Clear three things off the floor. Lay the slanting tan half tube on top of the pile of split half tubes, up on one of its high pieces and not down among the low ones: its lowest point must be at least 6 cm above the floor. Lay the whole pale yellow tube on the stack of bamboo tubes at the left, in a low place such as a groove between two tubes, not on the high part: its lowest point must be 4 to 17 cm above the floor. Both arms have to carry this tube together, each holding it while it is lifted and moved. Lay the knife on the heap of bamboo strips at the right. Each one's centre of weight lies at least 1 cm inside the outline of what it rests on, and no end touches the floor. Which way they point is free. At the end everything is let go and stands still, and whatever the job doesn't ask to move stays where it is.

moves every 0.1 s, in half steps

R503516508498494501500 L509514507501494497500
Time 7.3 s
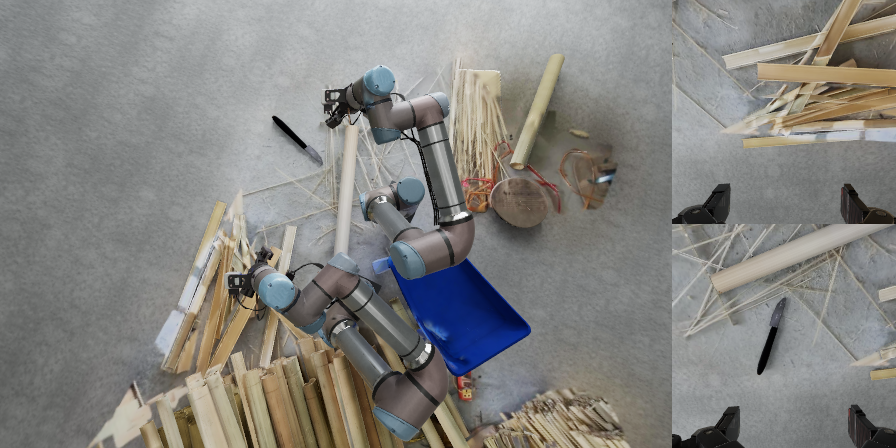C580 R496762396458589520455499411087 L431760263456587521458501409088

R506530517498486501500 L518526515502488495500
R512562534495472504500 L534554530503476490500
R517590549493460505500 L549578544505464485500
R523622566492446507500 L568606561506452481500
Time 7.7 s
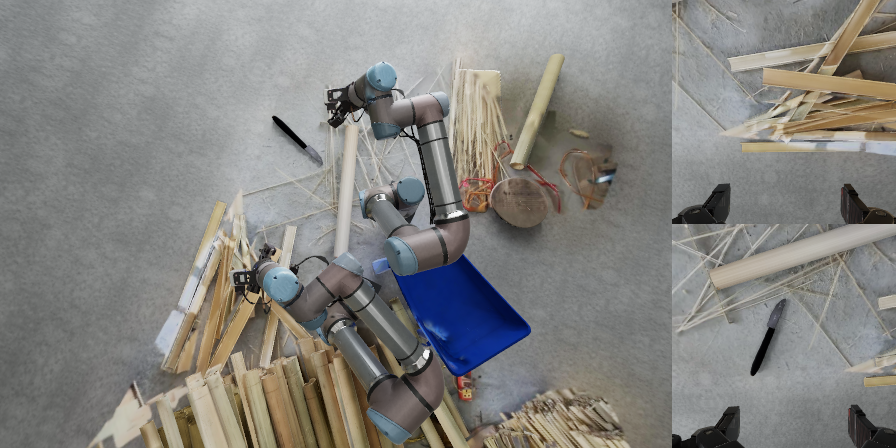C580 R497768400456588515464498407087 L435765266458589519466504406088

R528646579490436508500 L583628573508442476500
R533662588489428510500 L594642579508436474500
R537672593489424510500 L599652584509432471500
R538676595489422512500 L603656587509428471500
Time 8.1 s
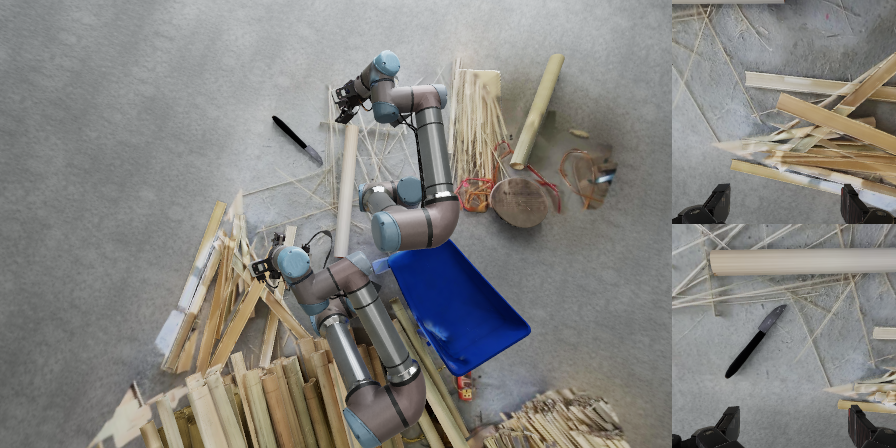C580 R501786410451587497493493401087 L445781276464592512492510401088

R538680597488420513500 L605658588509428471500
R538682597488420513500 L605660588509426471500
R538682597487418511500 L608660589508426470500
R541682598487418511500 L606660590508426470500
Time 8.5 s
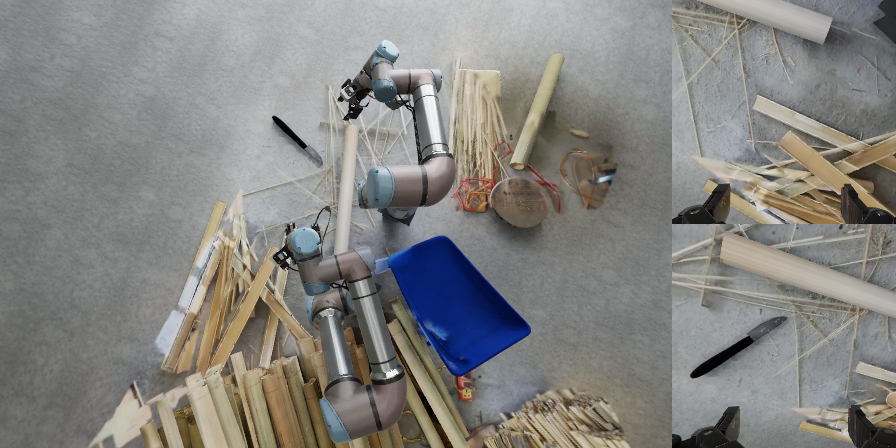C580 R505808422452584476526488404087 L458801287473596506524513404088

R541682598489418510500 L608660589508426470500
R541684600489418510500 L608660589510428469500
R541684600489420510500 L608662589511428471500
R541684600487418511500 L608662589511428471500
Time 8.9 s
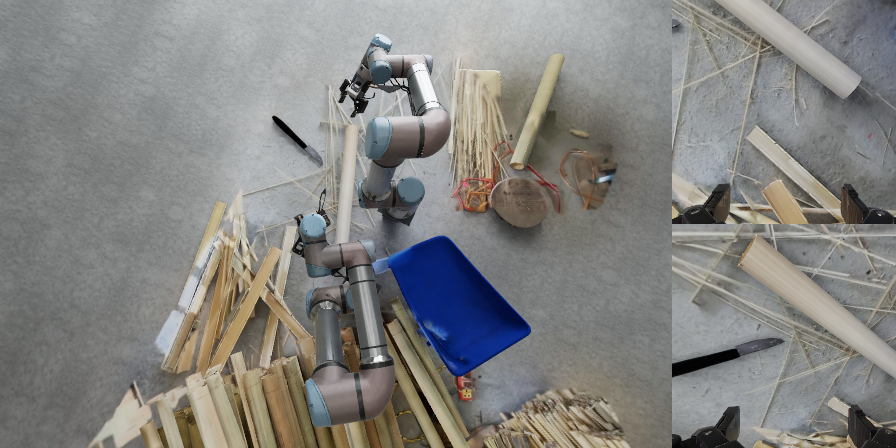C580 R510827433459581459554485417087 L469817297483598504550512414088

R540684601487418511500 L608662591508428470500
R539684599487418511500 L608660591508426470500
R539686599487418511500 L608660591508426470500
R541684598487418511500 L608660589510426469500
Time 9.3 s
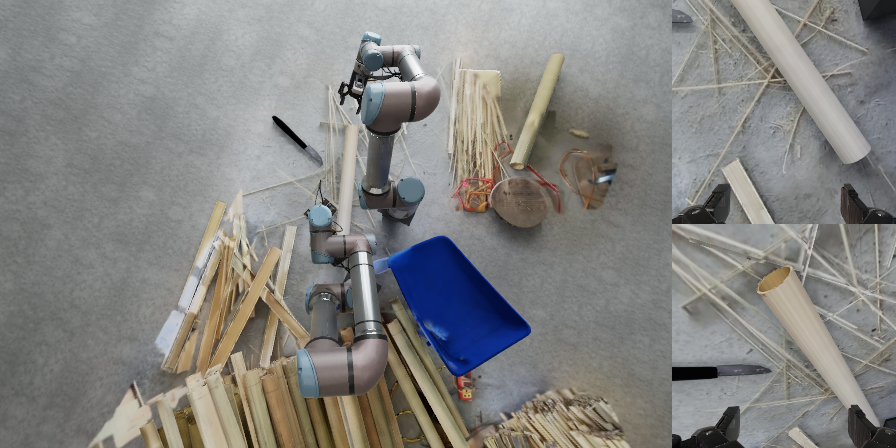C580 R515852447475577441582485444087 L483839310495600505577507437088

R541684600487418511500 L608660589510426469500
R539670592489424510500 L606658590510428469500
R534658585490430508500 L605658588510428469500
R528628568492444507500 L597646583509434471500
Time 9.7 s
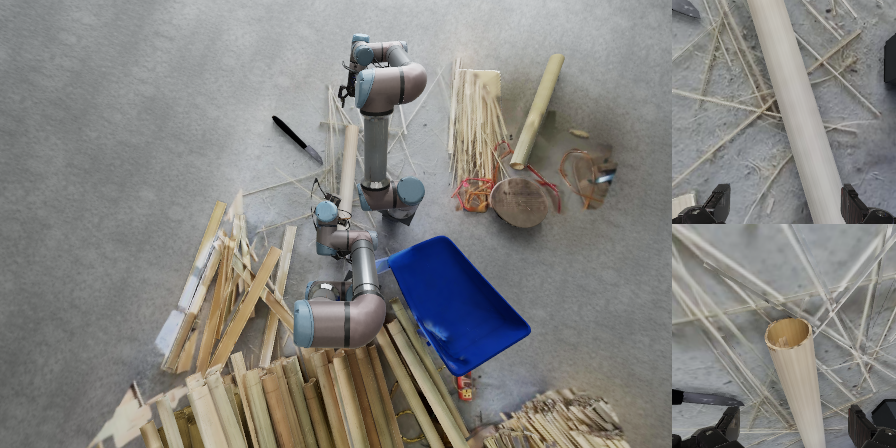C580 R520872458492573432596486474087 L496858321506599510593498464088

R522602556493456505500 L590634574508438474500
R515568537495470504500 L574608559505450479500
R510542522496482501500 L559588547505460483500
R504524511498490501500 L540558530502474489500
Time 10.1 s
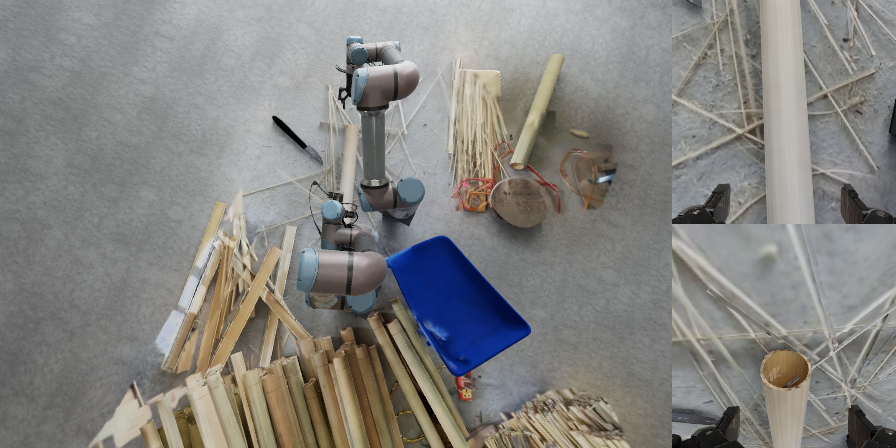C580 R522882463500572430598487488087 L504871328512598514598491483088

R502512506 L526536519502484493500
R501506502 L514520510501492496500
L508510504
L503506501
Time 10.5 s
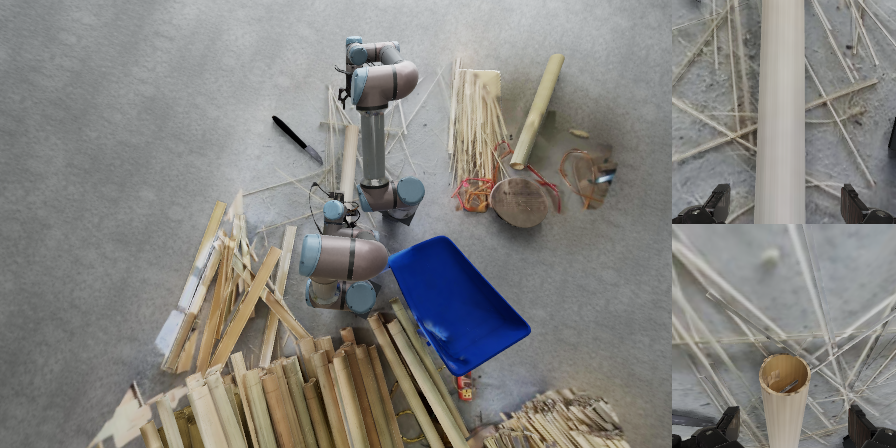C580 R522883464502571430599487490087 L507876331514598516599488490088

hold
hold
hold
hold
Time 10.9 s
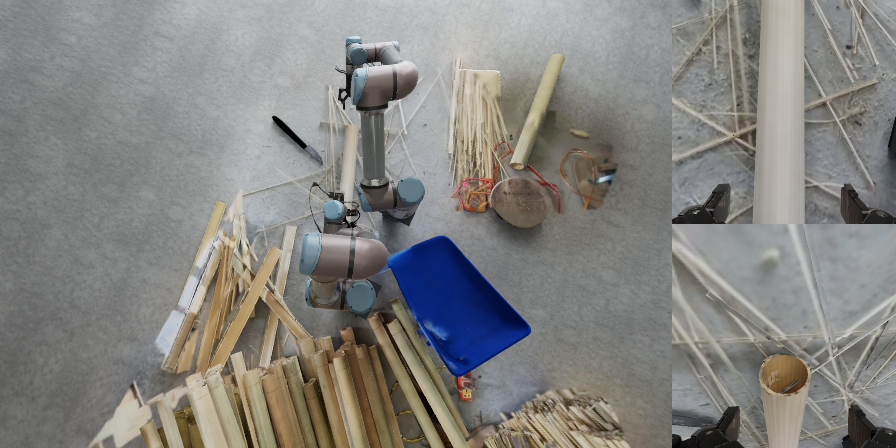C580 R522883464502571430599487490087 L507876331514598516599487490088

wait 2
R498514488 L501516504
R498528475 L503536508
R495554451 L505570515
R493576432 L509600520
R492586424 L510614522
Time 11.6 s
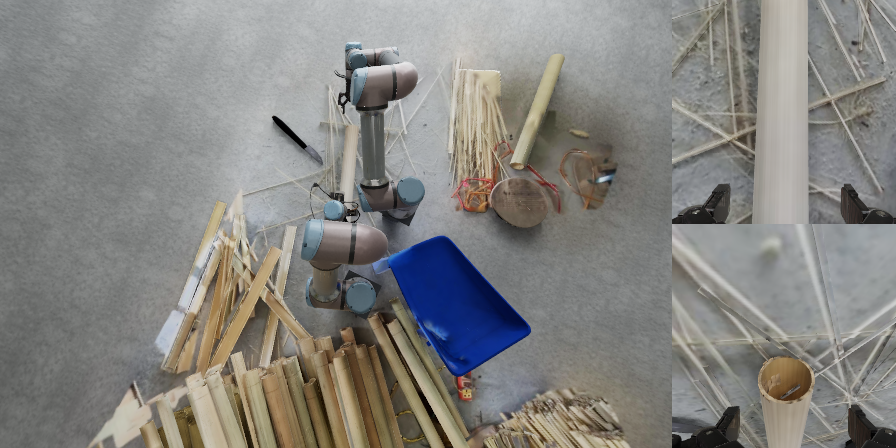C580 R521889459502571430599487490087 L508883332514598516599487490088

R493590420 L512620521
R496588421 L513616519
R498586422 L513612519
R499576430 L512600517
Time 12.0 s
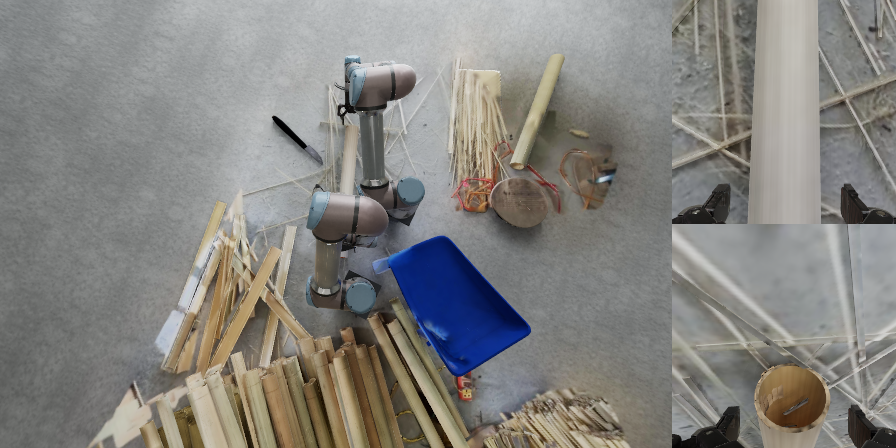C580 R521899450502571430599487490087 L509897335514598516599487490088

R500568439 L512590515
R499548456500500500489 L510562509501500502490
R500530470500500500489 L506540506501500502490
R500512483500500500482 L503518503500500500482
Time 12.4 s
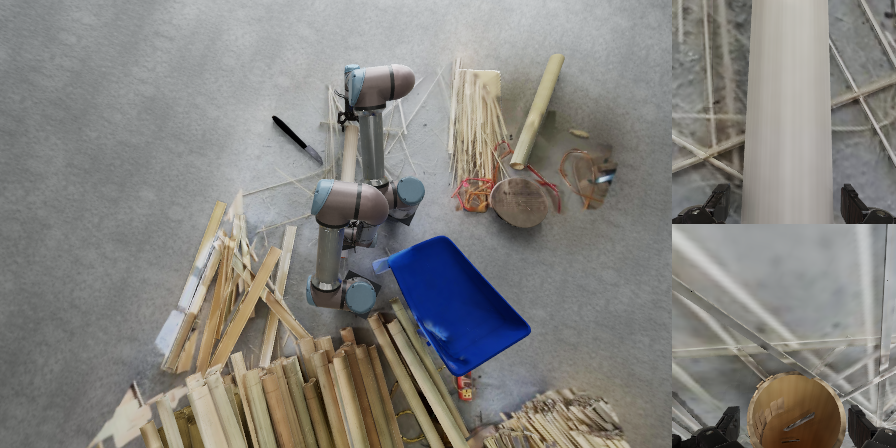C580 R521905444502571430599487490083 L510906336514598516599488490086

R499502492500500500482 L503504501500500500482
R501494496500500500483 L501496502500500500478
R499490498500500500485 L501490502500500500484
R500488500500500500460 L501490502500500500460
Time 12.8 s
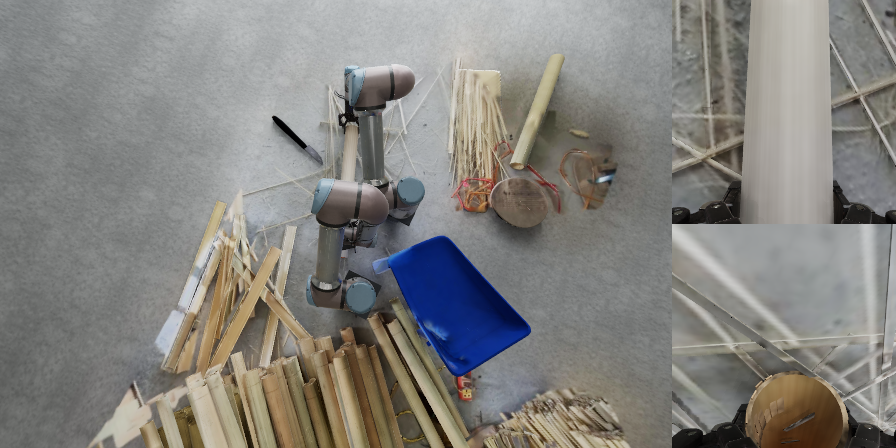C580 R521906443502571430599487490069 L510906336514598516599488490070

R500488500500500500460 L501488502500500500460
R500490500500500500460 L500492500500500500460
R500494500500500500460 L500494500500500500460
R500496500500500500460 L500496500500500500460
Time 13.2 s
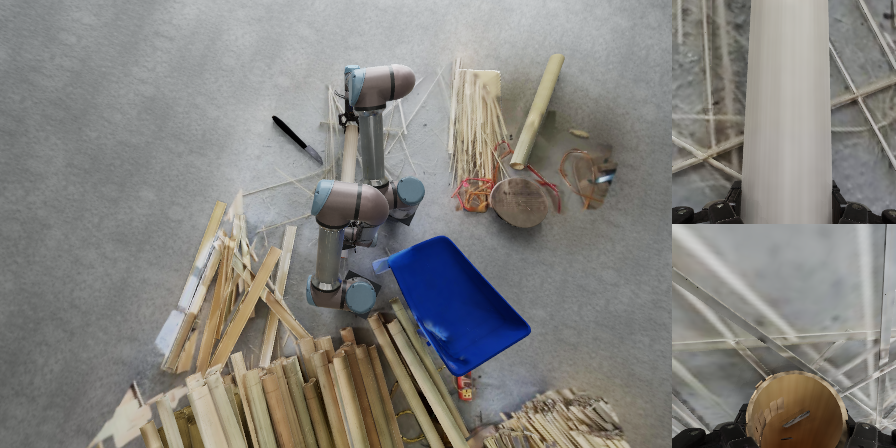C580 R521905443502571430599487490067 L510905336514598516599488490066

L500496500500500500460
hold
hold
hold
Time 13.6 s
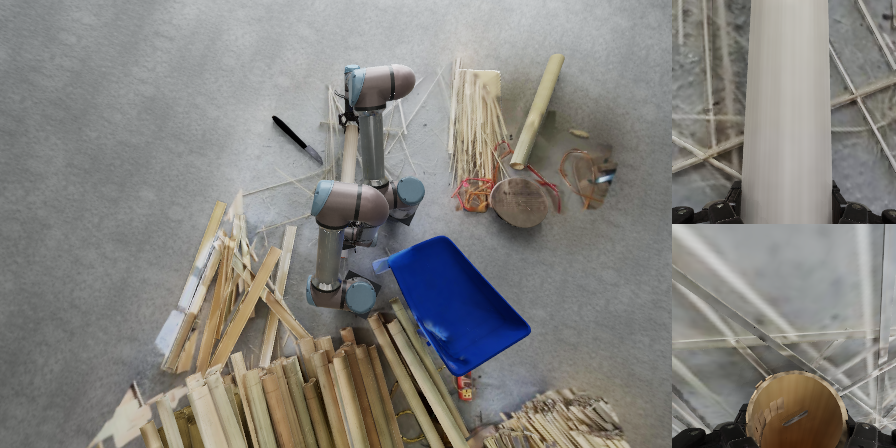C580 R521904443502571430599487490067 L510904336514598516599488490066

hold
R494486502 L495488504
R489474504 L491476505
R480438509 L481438511
R471404514 L471406514
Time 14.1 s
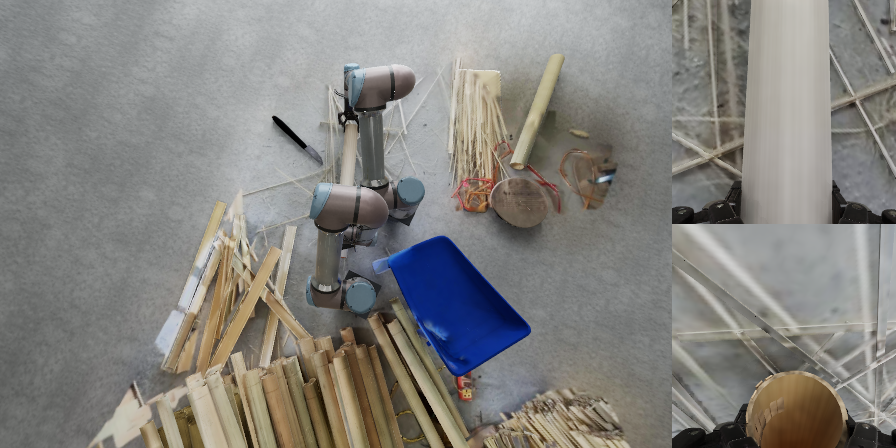C580 R520901444502571430599487490067 L509901336514598516599488490066

R456376509 L459376510
R446358504 L451358505503498501490
R428362481499496503490 L440362479501496502490
R413370458 L432370458
